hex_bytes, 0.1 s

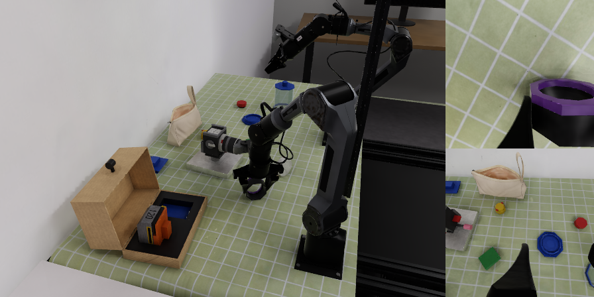R 171 484 1372, -68 71 19, 27 1 96, 69. L 95 706 948, -6 97 24, 98 1 20, 62. Camera 745, 0 52 86, 100 0 0

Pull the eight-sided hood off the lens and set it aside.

8227B583682E8207BB4F37F57FF7DE800800800459
